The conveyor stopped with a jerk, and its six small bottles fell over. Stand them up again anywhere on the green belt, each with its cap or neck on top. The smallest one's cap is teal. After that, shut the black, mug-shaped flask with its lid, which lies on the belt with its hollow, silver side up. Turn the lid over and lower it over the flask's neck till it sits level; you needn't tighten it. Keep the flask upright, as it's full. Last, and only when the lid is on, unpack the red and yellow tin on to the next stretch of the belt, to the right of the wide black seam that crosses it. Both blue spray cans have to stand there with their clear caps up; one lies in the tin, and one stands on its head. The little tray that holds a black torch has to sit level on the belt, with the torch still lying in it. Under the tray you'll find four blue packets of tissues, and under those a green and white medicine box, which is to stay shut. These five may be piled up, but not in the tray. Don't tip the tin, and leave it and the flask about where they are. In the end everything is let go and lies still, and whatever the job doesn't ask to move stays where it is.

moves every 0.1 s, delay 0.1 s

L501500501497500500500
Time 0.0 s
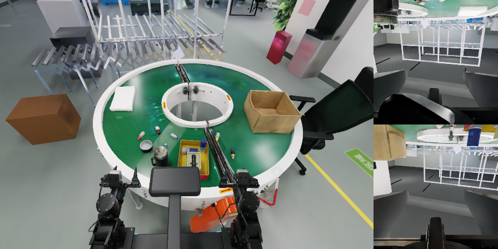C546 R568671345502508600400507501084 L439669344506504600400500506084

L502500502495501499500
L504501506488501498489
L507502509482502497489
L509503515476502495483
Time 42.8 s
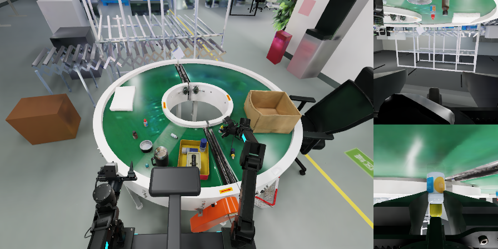C546 R570709446443554562428504431020 L434669350502511599400502502082

R497494502503498501490
R497493502503499501490
R497493503503499501490
R497492503503498501490
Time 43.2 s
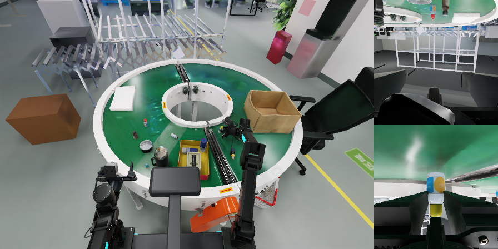C546 R570710446442553562428503431020 L434669350502511599400502502082

R498492502503498500490
R498496501
hold
hold
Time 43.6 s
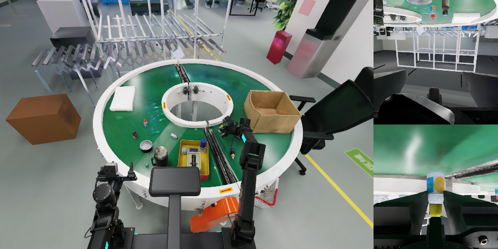C546 R569708446441551563429504430020 L434669350502511599400502502082

hold
R499502500499500499490
R499504500498500498490
R500507500497500498490
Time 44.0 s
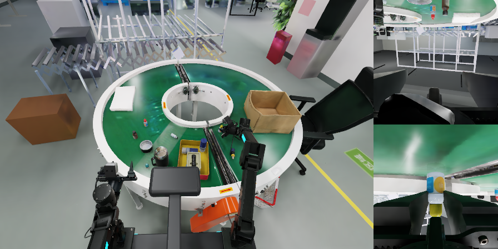C546 R569708446441551562429505429020 L434669350502511599400502502082

R502509501
R502510500
R502507500
R503504500499502499530
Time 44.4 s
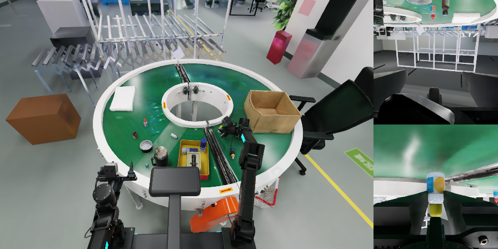C546 R568709446441553561430504429020 L434669350502511599400502502082

R502503500500501499530
R502503500499501499522
R502501501500501500505
hold
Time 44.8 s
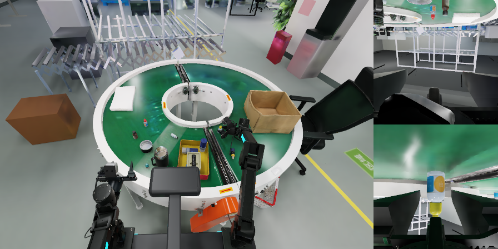C546 R569710446442553561430505429048 L434669350502511599400502502082

hold
R501502499
R501502499
hold
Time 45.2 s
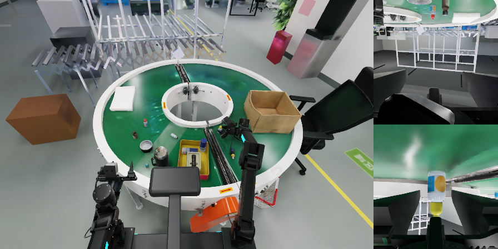C546 R569710446442553562429505429048 L434669350502511599400502502082

hold
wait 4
R503497496
R506494492
R510485487
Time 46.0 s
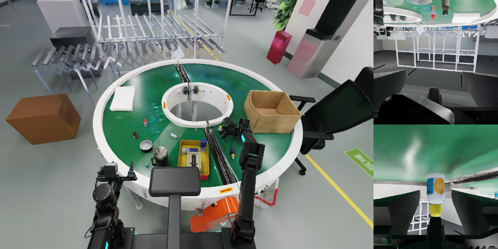C546 R569710445442554561429504430048 L434669350502511599400502502082

R514477483501499499500
R507468485502499497500
R499463488503499495500
R480465492501498495500
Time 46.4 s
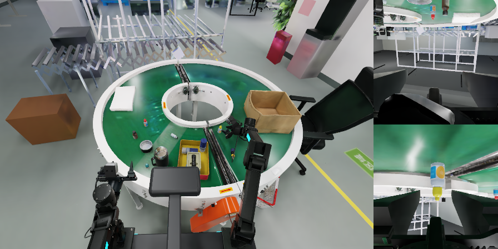C546 R575701440444554563428506431048 L434669350502511599400502502082

R466469495499497496500
R445480496495496499500
R433487495491497502500
R426495495489498503500
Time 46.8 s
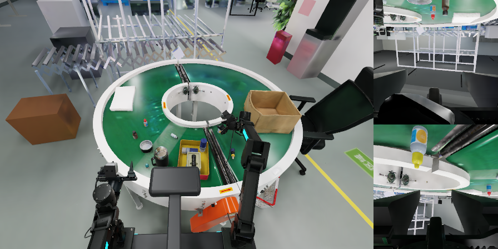C546 R561690439444557560431508428048 L434669350502511599400502502082

R425499494489498502500
R427503494490498501500
R428504494492498500500
R428510493494498498500
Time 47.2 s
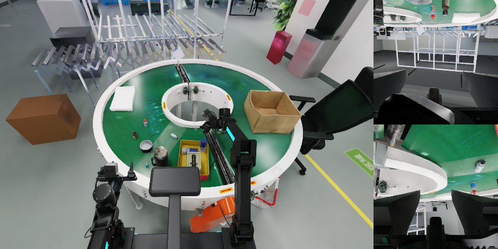C546 R531690435441563550434498425048 L434669350502511599400502502082

R429515492495497497500
R432519493497495495500
R435521492499495494500
R449525493501495494500
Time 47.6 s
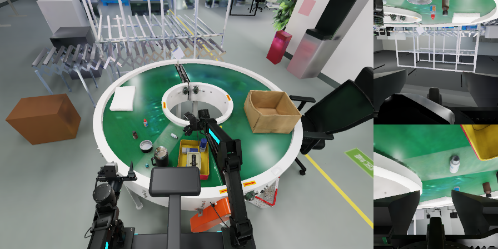C546 R504696431441569543439498421048 L434669350502511599400502502082

R460526496503494494500
R479520502503497496500
R492514506502499498500
R498505506
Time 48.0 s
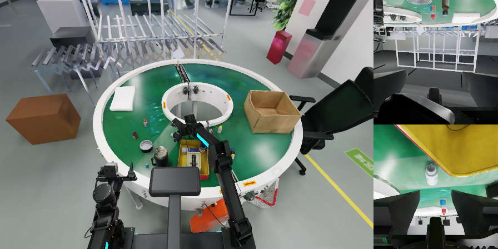C546 R490706428443572540444502417048 L434669350502511599400502502082

R499500504
R499498503
R499498502
hold
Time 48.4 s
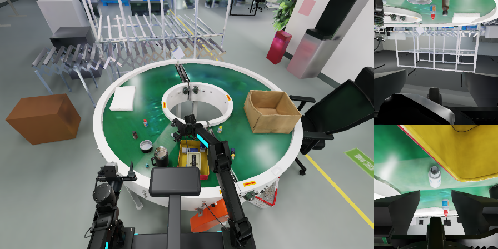C546 R491707429443572540444502417048 L434669350502511599400502502082

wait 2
R498504502
R497509503
R494518505
R492523506
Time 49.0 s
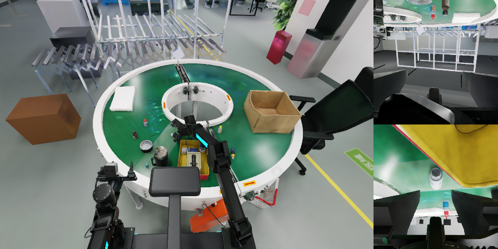C546 R490709430443571541444503417048 L434669350502511599400502502082

R492519505
R494512503
R497506501500500500461
R499504499499500500461
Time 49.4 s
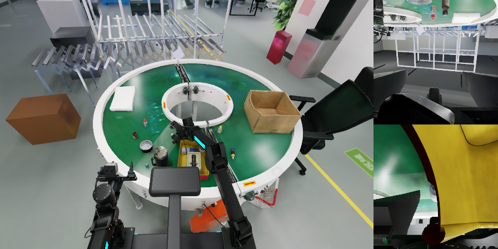C546 R488715432443571541444503417042 L434669350502511599400502502082

R500503499499500500474
R500503498499500500489
R500503498499500500489
R500503498499500500489
R500497498
R500491498
R503481499496504502490
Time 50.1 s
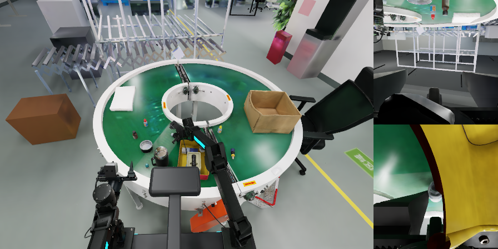C546 R488715432443571541444503417021 L434669350502511599400502502082

R505471501493508505490
R516465504486518511490
R526467505480526516490
R537475503473532520490
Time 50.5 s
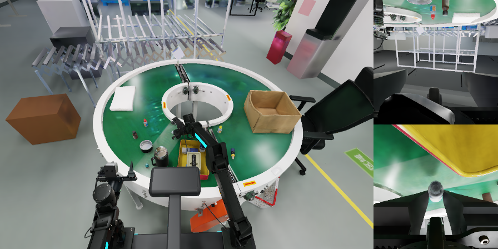C546 R490707432444572540433489426021 L434669350502511599400502502082

R544481502470535522490
R546485500468536522490
R547486499469536522490
R547488497469536522490
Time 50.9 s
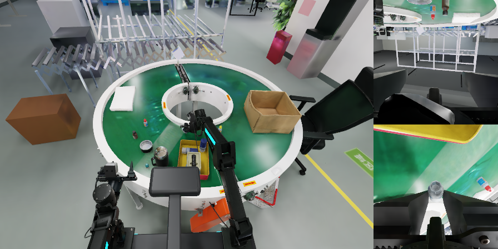C546 R508704432445574537417452473021 L434669350502511599400502502082

R546490496469536522490
R548492496470537522490
R549493496470537521490
R550494496471537521490
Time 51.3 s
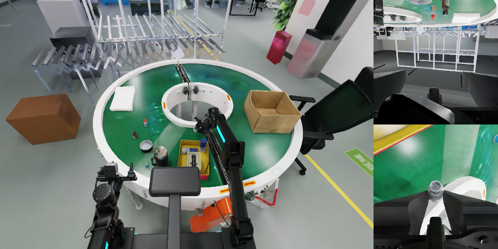C546 R526702430443575534433434533021 L434669350502511599400502502082

R550495495471537522490
R550499494471538522490
R550500494471538522490
R550501494472538523490
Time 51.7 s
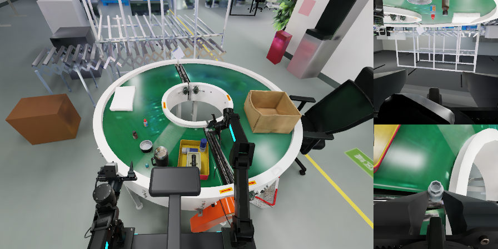C546 R544701428442574535476444579021 L434669350502511599400502502082

R550503493472538524490
R547505493474536523490
R544508493476534522490
R534511495481528518490
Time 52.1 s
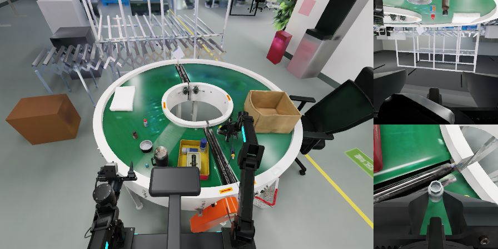C546 R562702426441571538529474592021 L434669350502511599400502502082

R526514496485522514490
R513515498491512508490
R504513499496505504490
R499507500
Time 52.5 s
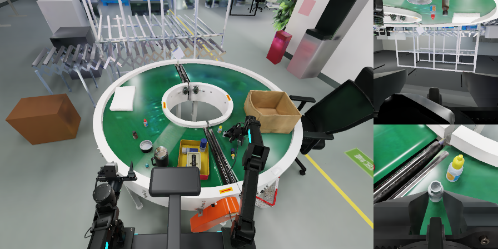C546 R570706426441569541553495585021 L434669350502511599400502502082

R499502500
hold
R499499499
R499499499
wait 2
R499504499
R499509499
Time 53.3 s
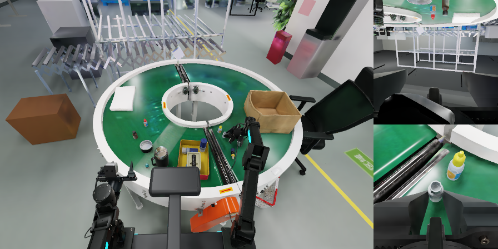C546 R570708426440569541554496584021 L434669350502511599400502502082

R500510501
R500508502
R500505502
R500503501
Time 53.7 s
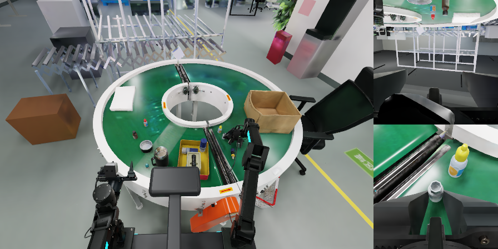C546 R570711426440569541554496584021 L434669350502511599400502502082

R500501501500500500525
R500500501501500500525
R500500501501500500518
hold
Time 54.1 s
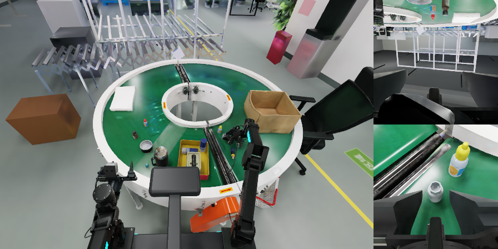C546 R570711426440569541554496584042 L434669350502511599400502502082

hold
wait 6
R504496497
R508491494
R514484486497502500500
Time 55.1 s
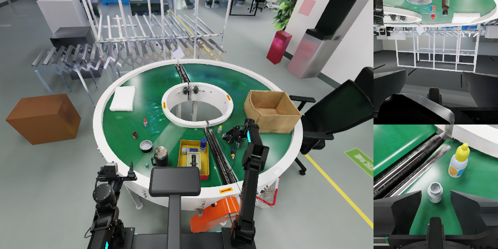C546 R570711426440568541553496584044 L434669350502511599400502502082

R518476481496505499500
R517477475492512498507
R513483472488518497507
R509488470488524496505
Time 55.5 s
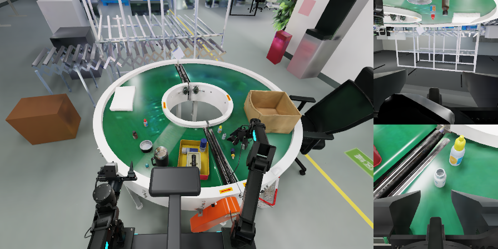C546 R575705418445573541561501579048 L434669350502511599400502502082

R508490468490527494500
R507491468494531494500
R507491469497533494500
R507494471501533495500
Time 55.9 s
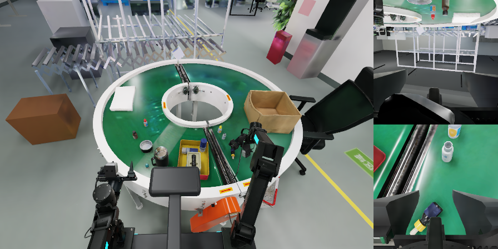C546 R577702404466582546584504555051 L434669350502511599400502502082

R507496474505533496500
R507502482506528498500
R506505490507522499500
R505508499505513499500
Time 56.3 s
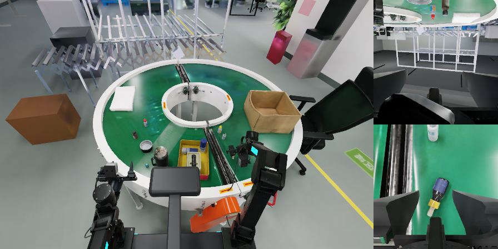C546 R578704395489581557598498522051 L434669350502511599400502502082

R503508505503506500500
R502503506503503500500
R501500502
R501497502
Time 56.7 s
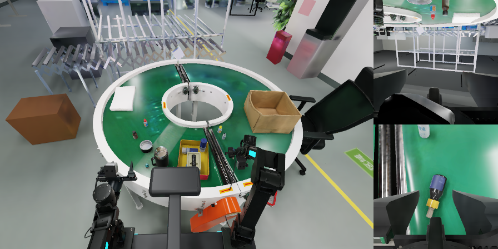C546 R579708395493579560599497514051 L434669350502511599400502502082

R501496502
R501497501
R501497501
R501497501
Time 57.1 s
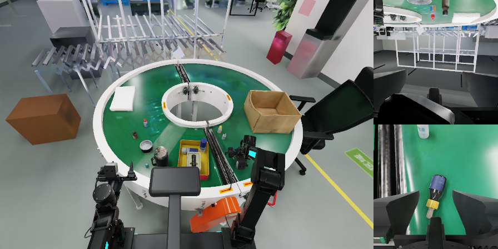C546 R579708396494579561599497513051 L434669350502511599400502502082

R500497501
R500498501
hold
hold
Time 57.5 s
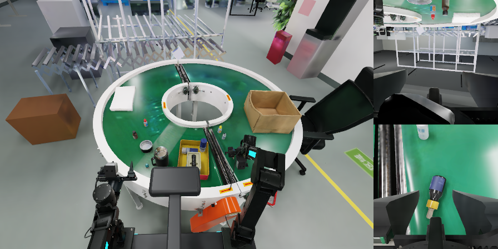C546 R579707396494579561599497513051 L434669350502511599400502502082

hold
R500504502
R500509503
R500517507
R500522509
R500518508
R501512507
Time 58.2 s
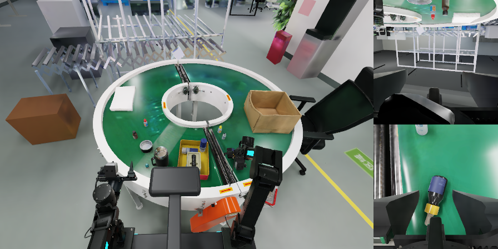C546 R579713398494579560599498513051 L434669350502511599400502502082

R501504505501500500461
R500502502500500500461
R500501500500500500473
R500501500500500500489
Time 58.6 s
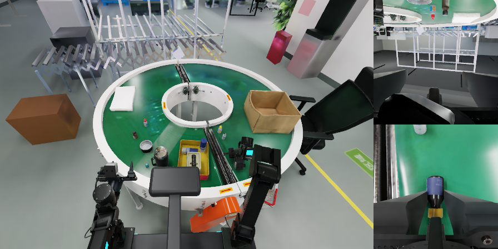C546 R579715399494579561599497513024 L434669350502511599400502502082

R500501500500500500489
R500502500500500500489
R500496500
R500490500
R496480502500496498490
R494472506502493496490
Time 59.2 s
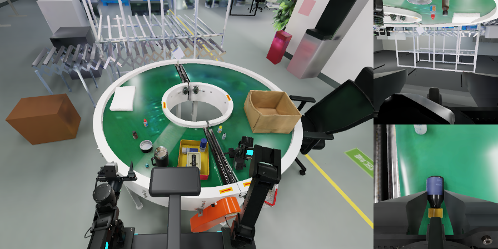C546 R579713399494579561599497513024 L434669350502511599400502502082

R482468517504481490490
R472469525506471484490
R462471532509462479490
R458474533510458476490
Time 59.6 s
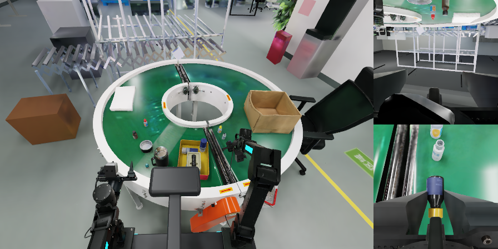C546 R572702406489576564592483536024 L434669350502511599400502502082

R457478533511457473490
R456479532513457472490
R456481531515458472490
R455482530516458471490
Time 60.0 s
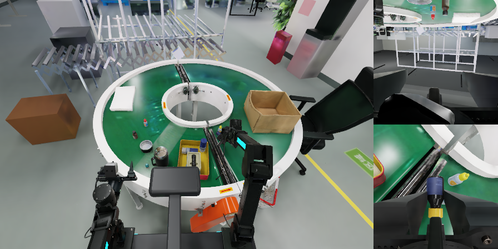C546 R556695417477571567552451570024 L434669350502511599400502502082

R454484529517459470490
R452485527518460470490
R450489523519460470490
R449491521520461470490
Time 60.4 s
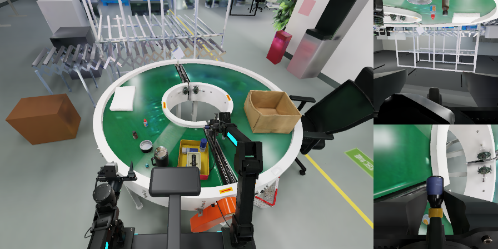C546 R540690427466566567494427569024 L434669350502511599400502502082

R447495518521461469490
R445498515522462469490
R442503511522462469490
R440506508522462470490
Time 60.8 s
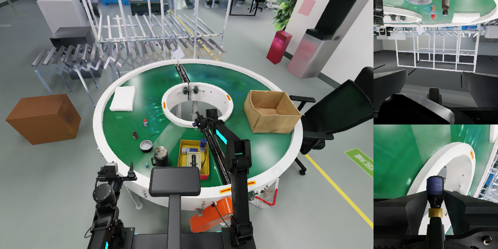C546 R521690433456563564442426533024 L434669350502511599400502502082

R439510505524462470490
R438512503525463471490
R436514501526463471490
R436515500528464472490
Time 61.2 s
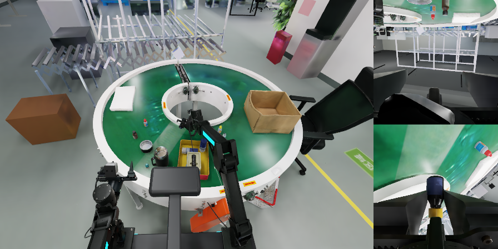C546 R498695435448562558417449480024 L434669350502511599400502502082

R439519498528466473490
R443521498528468475490
R456521499524475481490
R467520499520481486490
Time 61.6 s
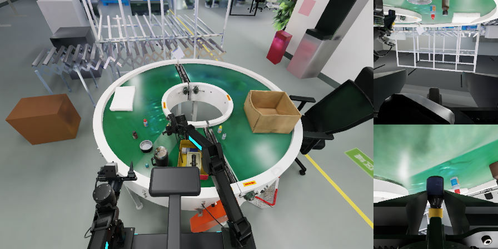C546 R475703433442561554426487434024 L434669350502511599400502502082

R483515503513490492490
R494510505508496497490
R499502505504499500490
R500498505503499501490
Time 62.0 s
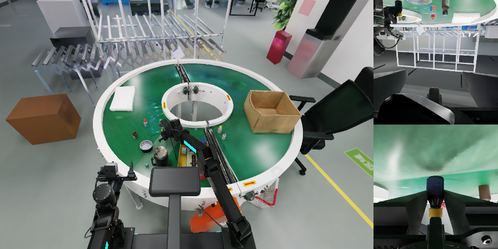C546 R469709433440560554434502425024 L434669350502511599400502502082

R500499503
R500499503
R499498502
R499498502
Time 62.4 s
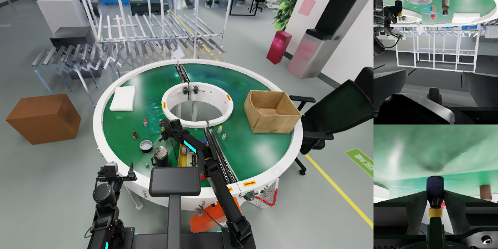C546 R469709433440559554434502425024 L434669350502511599400502502082

R499497502
R500499502
R500499501
hold
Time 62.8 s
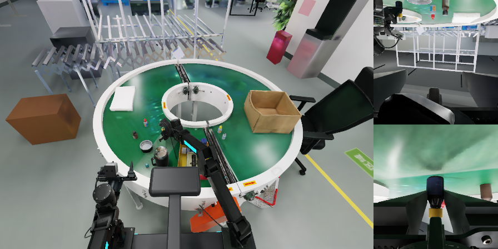C546 R469708434440558554435503424024 L434669350502511599400502502082

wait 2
R500504500
R500509500
R500512500
R500513499
